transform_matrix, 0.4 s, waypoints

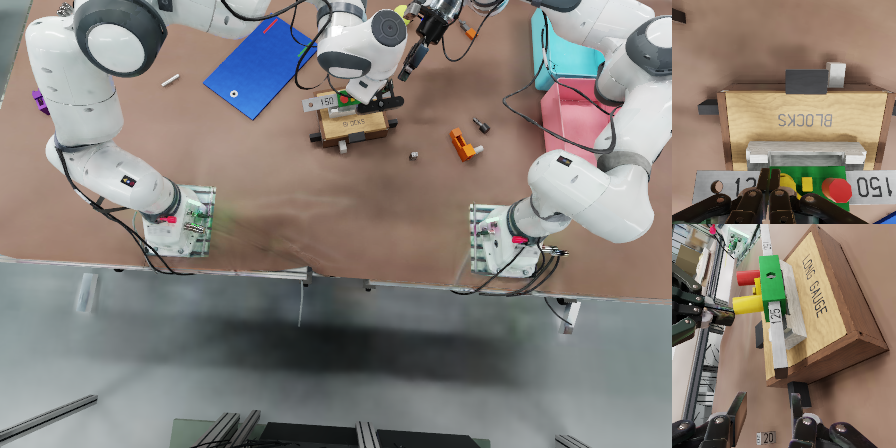R 420 -161 147, -71 45 -54, 61 2 -79, 37. L 329 -50 166, 20 3 -98, -25 97 -3, 1. Camera -246 9 1035, 22 1 -98, 6 -100 0
right matrix: 0.344 0.610 -0.714 0.420 0.893 0.023 0.450 -0.161 0.291 -0.792 -0.536 0.147; gripper: 0.037
left matrix: -0.946 -0.253 0.204 0.329 -0.254 0.967 0.025 -0.050 -0.204 -0.028 -0.979 0.166; gripper: 0.001

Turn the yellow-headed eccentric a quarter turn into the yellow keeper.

right matrix: 0.321 0.607 -0.727 0.433 0.865 0.124 0.486 -0.145 0.385 -0.785 -0.485 0.147; gripper: 0.036
left matrix: -0.956 -0.237 0.171 0.325 -0.232 0.972 0.046 -0.037 -0.177 0.005 -0.984 0.152; gripper: 0.002
